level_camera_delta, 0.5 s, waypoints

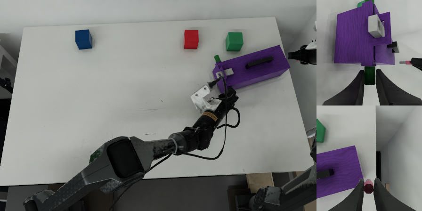R 446 711 450, 3 87 50, 100 -5 3, 13. L 230 789 352, 57 31 76, 43 -90 4, 15. Camera 853, 0 93 37, 100 0 0

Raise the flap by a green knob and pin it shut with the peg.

R451431496511499498487 L497498504501498500485
